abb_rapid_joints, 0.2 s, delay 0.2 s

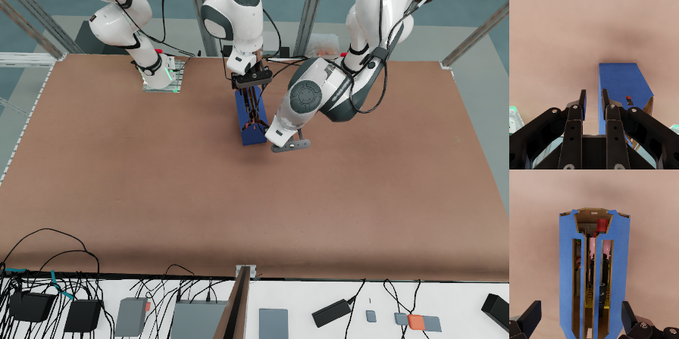R joints 48 10 15 -110 -1 121 51, 274 11 262, -1 5 -100, 20 -98 -5, 89. L joints -26 22 -12 -94 -8 105 -47, 455 120 240, -26 -5 -96, 19 -98 0, 24. Camera 839 28 932, -32 0 -95, -2 100 1
T_ROB_R: MoveAbsJ [48.0,10.1,14.8,-109.7,-0.6,120.8,50.8], vmax, fine, tool0;
T_ROB_R: g_MoveTo 88.6;
T_ROB_L: MoveAbsJ [-25.5,21.8,-12.2,-94.4,-7.8,104.8,-46.7], vmax, fine, tool0;
T_ROB_L: g_MoveTo 23.9;

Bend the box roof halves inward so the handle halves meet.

T_ROB_R: MoveAbsJ [48.5,11.4,14.3,-107.3,-2.7,117.7,52.8], vmax, fine, tool0;
T_ROB_L: MoveAbsJ [-25.5,21.9,-12.2,-94.4,-7.9,104.9,-46.6], vmax, fine, tool0;
T_ROB_L: g_MoveTo 24.0;
